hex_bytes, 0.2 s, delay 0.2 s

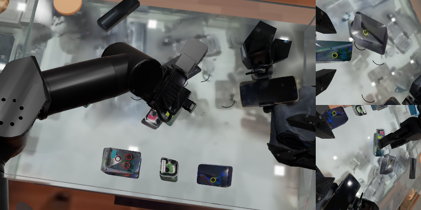R 285 906 232, -52 75 42, 64 1 77, 74. L 48 1000 356, 13 96 25, 83 3 -56, 69. Camera 1061, 0 95 32, 100 0 0

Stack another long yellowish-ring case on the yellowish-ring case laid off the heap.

80080080080080080046E7F3805808800800800558
